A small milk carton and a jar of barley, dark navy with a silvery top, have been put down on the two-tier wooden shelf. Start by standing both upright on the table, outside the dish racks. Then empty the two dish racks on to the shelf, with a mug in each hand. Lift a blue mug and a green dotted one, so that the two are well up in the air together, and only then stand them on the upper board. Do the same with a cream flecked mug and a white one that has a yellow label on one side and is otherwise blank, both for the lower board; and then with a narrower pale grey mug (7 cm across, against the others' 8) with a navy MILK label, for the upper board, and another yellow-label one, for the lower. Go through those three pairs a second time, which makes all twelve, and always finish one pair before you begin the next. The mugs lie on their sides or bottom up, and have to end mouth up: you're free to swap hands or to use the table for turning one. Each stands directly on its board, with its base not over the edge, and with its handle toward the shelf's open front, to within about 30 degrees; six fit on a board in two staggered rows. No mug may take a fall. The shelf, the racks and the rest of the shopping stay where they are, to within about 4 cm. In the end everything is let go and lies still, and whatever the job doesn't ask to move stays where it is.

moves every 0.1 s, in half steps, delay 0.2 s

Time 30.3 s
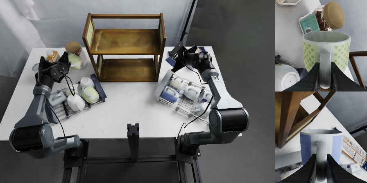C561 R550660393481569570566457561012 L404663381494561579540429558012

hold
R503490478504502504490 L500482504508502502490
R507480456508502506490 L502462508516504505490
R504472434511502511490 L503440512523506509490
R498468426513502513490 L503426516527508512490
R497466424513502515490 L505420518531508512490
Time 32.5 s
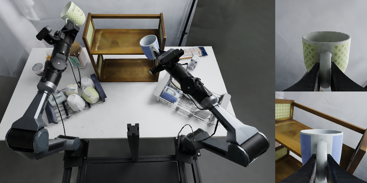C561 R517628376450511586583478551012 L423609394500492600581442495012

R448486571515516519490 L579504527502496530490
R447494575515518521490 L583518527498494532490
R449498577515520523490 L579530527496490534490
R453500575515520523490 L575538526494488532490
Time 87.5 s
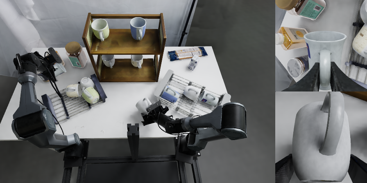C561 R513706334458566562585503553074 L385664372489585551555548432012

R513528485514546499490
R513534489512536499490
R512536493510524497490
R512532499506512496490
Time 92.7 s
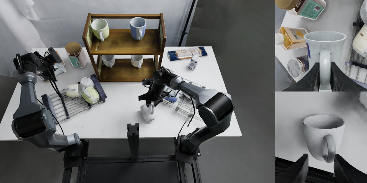C561 R517694337487598487596516524036 L385664372489585551555548432012

hold
R508508502496500508500
R516516505493498516500
R518532503491494521500
R512544497491492523500
R500544496495494518500
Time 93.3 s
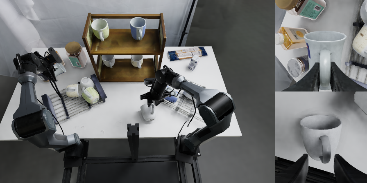C561 R519695338484597484595520523036 L385664372489585551555548432012

R492540494497496512500
R490526495
R494514496
R496508498500500502464
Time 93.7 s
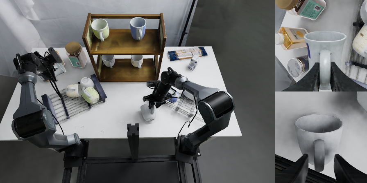C561 R520701338476595480593528525036 L385664372489585551555548432012

R498508498500500500464
R498506496500500500478
R498506496500500500487
R498506496500500500487
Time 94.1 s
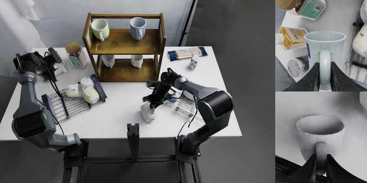C561 R519701338475595481592529525013 L385664372489585551555548432012

R498506498500500500487
R498490498502502502490
R498472498504502502490
R496446500510506507490
R494418502517510511490
R494390502527512516490
R492372504533514520490
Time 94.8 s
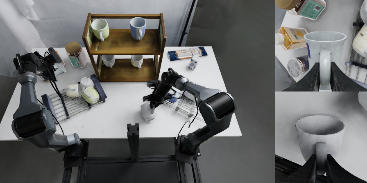C561 R519699338473595484592530524013 L385664372489585551555548432012

R492362506539514520490
R494360506539514522490
R496360504539512522490
R498360502539512522490
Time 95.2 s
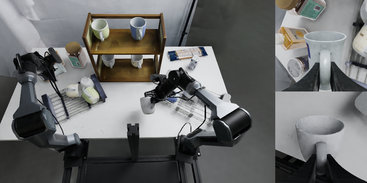C561 R518681338464593501591535522013 L385664372489585551555548432012

R498378502535510520490
R500396502529508518490
R500430502519506511490
R500452502514502507490
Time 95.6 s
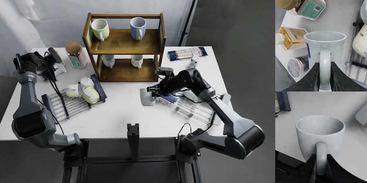C561 R518664338456588519589540522013 L385664372489585551555548432012

R498466504510502505490
R498470504510500507490
R496470504510500507490
R496470504510500507490
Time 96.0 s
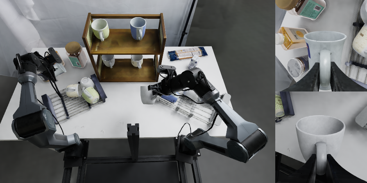C561 R519660338455587522589540522013 L385664372489585551555548432012

R496474504510500507490
R498482504506500504490
R498490502
R498496502
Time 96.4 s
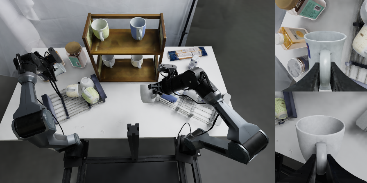C561 R518657339454585525588541523013 L385664372489585551555548432012

hold
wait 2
R493514520508502500490 L510486507510502499490
R488530537514502503490 L519470515518504497490
R485546557522502503490 L529458524526504496490
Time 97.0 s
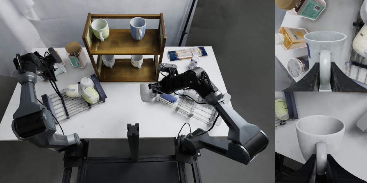C561 R518656339453584526588542524013 L385664372489585552555549432012

R484558567526502500490 L537454526530506494490
R482564573526502500490 L540454528531506492490
R479564577526502500490 L540454528531506490490
R479564577528500498490 L542452529533506490490
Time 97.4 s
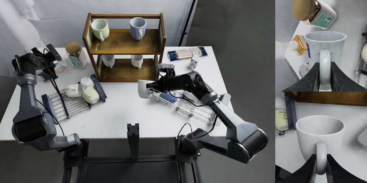C561 R515662347451579536587541527013 L388656376490577563554558439012

R478560575528502500490 L542452529533506490490
R474556575528502500490 L542448531533504488490
R470554574528504500490 L542446531535504488490
R470550572528504500490 L540448528533504488490
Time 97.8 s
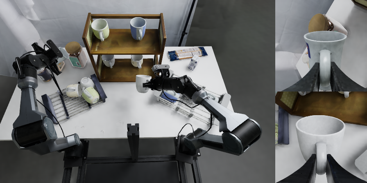C561 R512672359451573548587537532013 L394648380495565576555566448012

R466546574530504500490 L540448528533502486490
R464544574532504498490 L541446526533502486490
R462540574532504498490 L541446526533502484490
R456534572534504496490 L541444526533502484490
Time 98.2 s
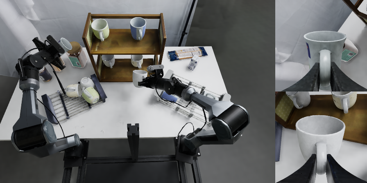C561 R507680370452565559588532535013 L400639385499550586557571459012

R450528569534504494490 L541442526533502482490
R446522571534506496490 L539444524533500482490
R442512573536508496490 L541442524533500480490
R440506571538508496490 L543442525531500480490
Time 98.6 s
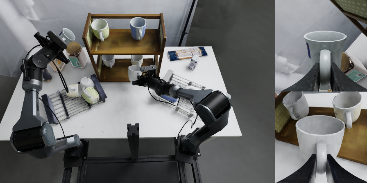C561 R499687381454555570589525538013 L406631390503534594562573471012

R440502567538506494490 L543444523529500480490
R442502567536508494490 L545446523529498478490
R442502569536510494490 L547446525529498476490
R444502567536510494490 L546450527528498474490
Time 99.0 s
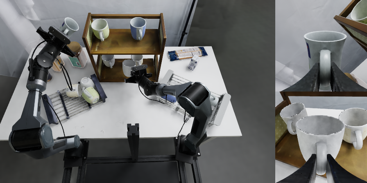C561 R489690392458543580591516539013 L413621393506517598569571483012

R456506566532510494490 L554454529524498471490
R468508564528510494490 L562452530524498469490
R477508557522510493490 L560454528522498471490
R485508547518508495490 L567464526516498471490
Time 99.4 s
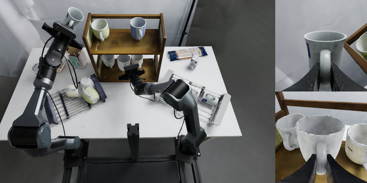C561 R480693402463531588593507536013 L422613397507501600577563494012

R492508542514506495490 L573474524512496471490
R496508538514506497490 L581482525510498469490
R500502528510504497490 L557492519505498478490
R503502524510504499490 L561500518503498478490
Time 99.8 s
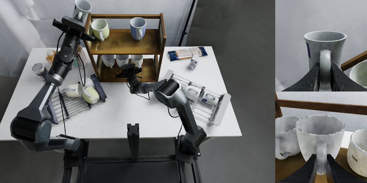C561 R477697409467525591594502533013 L434607401505490599586550501012

R505502524508504498490 L571504516501498476490
R504504526510504499490 L585506519502498472490
R507500522508504498490 L567508514501500480490
R507500516508504498490 L567514514499500480490
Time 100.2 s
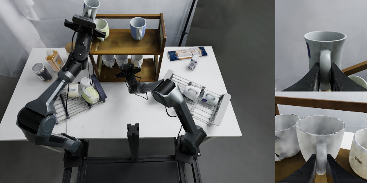C561 R476700412469524592595501532013 L444606404500487599592539505012

R505498512508502498490 L573518514497498478490
R505500512508502498490 L585520515498496474490
R505498510508502498490 L567518512497498480490
R504496508506500498490 L565530512497496480490
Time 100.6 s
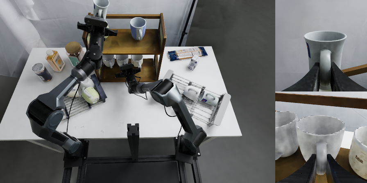C561 R476702414470523593595500531013 L455608406496488599596528507012

R504498508 L565538516497494478490
R504502506 L575544516496492474490
R504502506 L561536512497496482490
R504504506 L549548513495494484490
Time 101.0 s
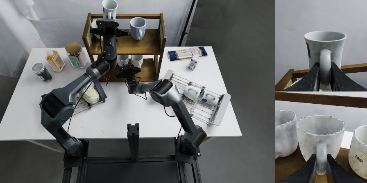C561 R476703414471522593595499530013 L465613409489491599598516512012

R504506506 L537558518495490484490
R504508504 L531552516497490484490
R504512504 L529558516495492488490
R504516502500500498490 L527556514497492490490
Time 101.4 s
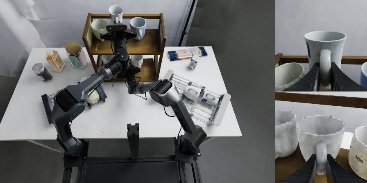C561 R476703414471521593595499530013 L471622411481496598598506519012

R504516502 L521536509498496494490
R504514502 L520532507500498496490
R504514500 L520528507500500496490
R504514500 L520518505
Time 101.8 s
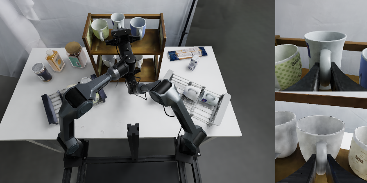C561 R476703415471520593595499530013 L473631413474501597597501526012

R504514500 L520520505
R504514500 L518518503
R504514500 L518514501
R504512500 L516516501
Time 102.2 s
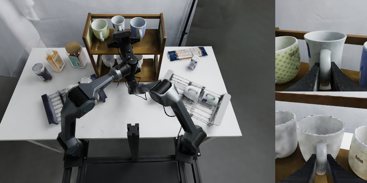C561 R476703415471520594595499530013 L473635413472502596596498528012

R504512500 L518518501502504506490
R504512500 L518518503502506506490
R504510500 L518516503502506506490
R502510500 L518516503502506506490
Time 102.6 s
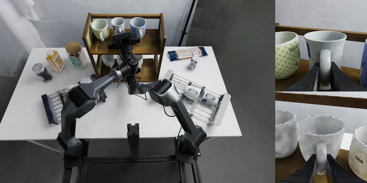C561 R476703415471520594595498530013 L473637413472503596596497529012

R502510498 L518514503500506506490
R502508498 L518514503500506506490
R502508498 L518512503500506506490
R502508498 L518512503500506506490
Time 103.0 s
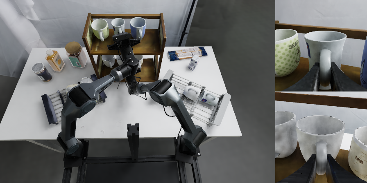C561 R476703415471519594595498530013 L473638413471503596596497529012

R502508500 L518512503500506506490
R502508500 L518512503500506506490
R502506500 L518512503500506506490
R502506500 L514510501500506504490
R502506498 L512510501
R502506500 L508508500
R502506500 L506506500
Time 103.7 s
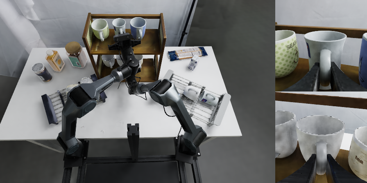C561 R476703415471519594595498530013 L474638414472501596596499528012

R502506500 L506506500
R502506500 L504506500
R500504498 L504506500
R500504498 L504506500
R500504498 L504506500
R500504498 L502504500
R500504498 L502504500
R500504500 L502504500
L500504500
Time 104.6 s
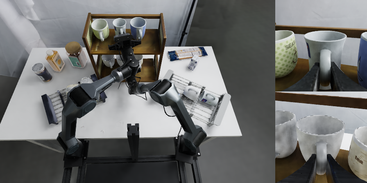C561 R476703415471519594595498530013 L475638414473500596596499527012

L500504500
L500504500
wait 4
R500502498500500500533 L500504500500500500534
R500502500500500500533 L500502500500500500534
R500498500500500500526 L498500500500498500526
R494474502508500502506 L492492502502496502507
R492464502510500505500 L492490502
R492466502510500505500 L494490502
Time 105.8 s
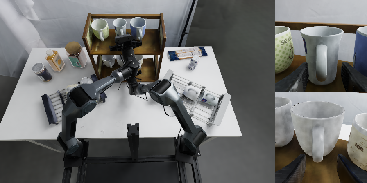C561 R478709414471525592595497530044 L476640413475502597597499525045

R494470504508500502500 L494490502
R501478484504498502500 L499496484
R506486464500498500500 L504504468498498500500
R522490441494496494500 L504508440496504496500
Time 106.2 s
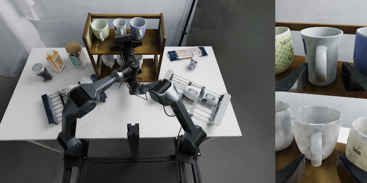C561 R478706415472523593596498530045 L476640413475502597597499525045

R530490428491492489500 L501504420494508492500
R530490436491492489500 L494500426497508488500
R541486442487490485500 L480504431495512484500
R549486445483484479500 L466514432491516479500
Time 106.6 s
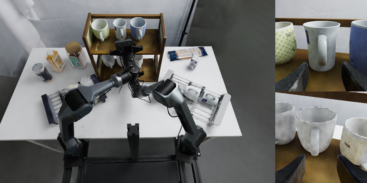C561 R482703407471525592595495531045 L478641405478505598598499522045

R553490447481482475500 L464518436491520477500
R561492452480480473500 L461526442490522473500
R569494454478480471500 L459534447488526473500
R560498460479482475500 L462532458489522475500
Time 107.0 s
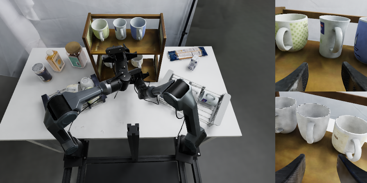C561 R490698398467535588592490538045 L472643394486510598598490515045

R564498460478480473500 L456534465489520475500
R569498456478478473500 L452540467487520475500
R563500458477480475500 L455538473487518477500
R565502456477480475494 L455544473485518475494
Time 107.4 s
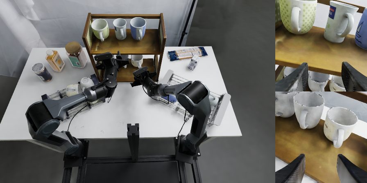C561 R500695392465548580587484547045 L465648387500519598597477505045

R569500454476478473494 L454548473484516473494
R567502456477480475500 L455546475485514475500
R567502452475480475500 L455546473481512475500
R571502448473480474500 L454546471479512477500
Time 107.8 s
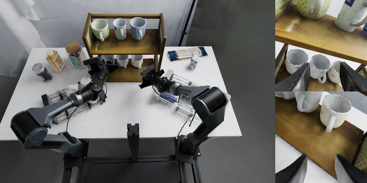C561 R511692386464560571579480557040 L457655383511526596593463499040

R567502450473480474500 L458544471479510479500
R571500448473482474500 L458546469475506478500
R571496448473482474500 L456548467473504478500
R565492454475484477500 L458542469475504482500
